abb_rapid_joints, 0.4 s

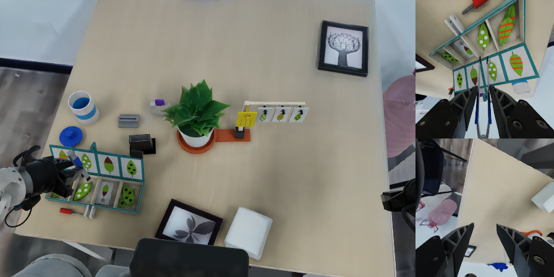R joints -63 35 43 -121 -88 -39 -19, 310 -400 217, 32 12 -94, -34 94 1, 43. L joints -27 39 41 -124 139 -36 33, 310 347 138, 58 -32 -75, 48 88 1, 22. Camera 20 -25 988, 43 6 -90, 13 -99 0
T_ROB_R: MoveAbsJ [-63.4,35.1,43.4,-121.4,-87.7,-39.4,-18.9], vmax, fine, tool0;
T_ROB_R: g_MoveTo 43.1;
T_ROB_L: MoveAbsJ [-27.4,38.6,41.0,-124.0,139.4,-36.2,33.3], vmax, fine, tool0;
T_ROB_L: g_MoveTo 22.4;

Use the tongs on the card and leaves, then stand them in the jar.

T_ROB_R: g_MoveTo 42.3;
T_ROB_L: MoveAbsJ [-27.9,35.5,37.5,-123.4,137.0,-41.1,35.6], vmax, fine, tool0;
T_ROB_L: g_MoveTo 20.6;
